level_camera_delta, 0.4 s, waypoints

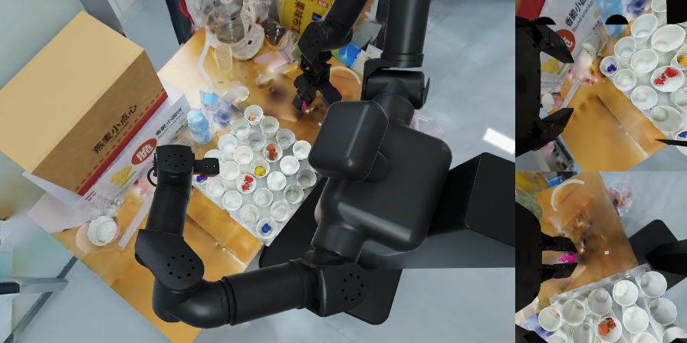R 168 1117 585, 0 100 0, -86 0 -51, 25. L -264 1030 244, -31 95 -3, 11 0 -99, 108. Camera 1184, 0 96 28, 100 0 0

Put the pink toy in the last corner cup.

R508464468480514495475 L500500500
